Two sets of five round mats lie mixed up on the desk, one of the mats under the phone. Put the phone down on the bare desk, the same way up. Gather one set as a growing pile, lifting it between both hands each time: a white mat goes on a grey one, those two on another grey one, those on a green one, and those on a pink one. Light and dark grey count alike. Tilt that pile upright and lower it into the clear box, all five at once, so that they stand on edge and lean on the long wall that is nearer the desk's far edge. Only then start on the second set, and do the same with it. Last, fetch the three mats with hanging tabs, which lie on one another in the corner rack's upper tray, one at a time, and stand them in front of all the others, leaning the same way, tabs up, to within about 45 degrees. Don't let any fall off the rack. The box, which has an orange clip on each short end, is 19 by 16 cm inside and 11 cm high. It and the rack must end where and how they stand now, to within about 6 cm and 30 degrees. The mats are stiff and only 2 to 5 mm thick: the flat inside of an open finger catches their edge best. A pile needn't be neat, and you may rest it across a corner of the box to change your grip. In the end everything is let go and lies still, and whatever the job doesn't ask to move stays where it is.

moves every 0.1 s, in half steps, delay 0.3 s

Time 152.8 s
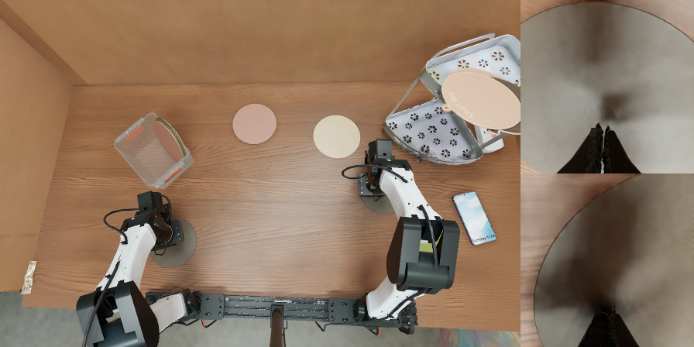C573 R573733299520598503598480495002 L414730260490599492594512531003

R407498491499506518500
R424496494501508512500
R428496496498508508500
R438496497498506506500
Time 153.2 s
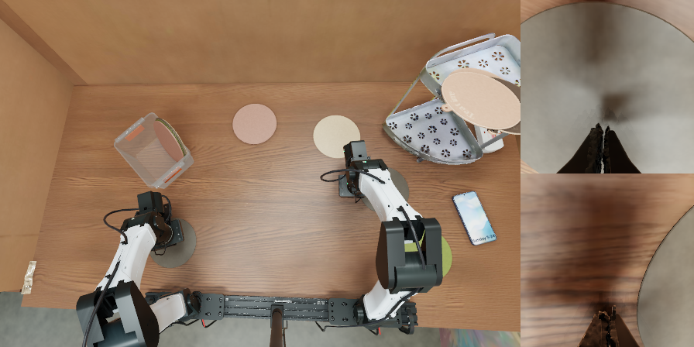C573 R555733298514599503599486496002 L414730260490599492594512531003

R428498502500504506500
R422496508502504506500
R432496509500504506500
R436498505498504506500
